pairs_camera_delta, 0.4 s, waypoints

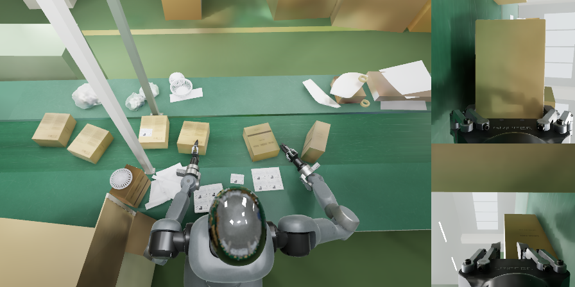R 424 11 1430, -54 -73 42, 0 50 87, 26. L -115 9 1435, 9 -73 67, 0 -68 -74, 88. Camera 1336, 0 -49 -87

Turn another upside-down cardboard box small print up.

R: position x=-21 y=+4 z=-3 rotation rx=+0.1 ry=+0.1 rz=+0.1 grip=+1 | L: position x=+0 y=-1 z=-1 rotation rx=+0.1 ry=-2.5 rz=-3.2 grip=-40
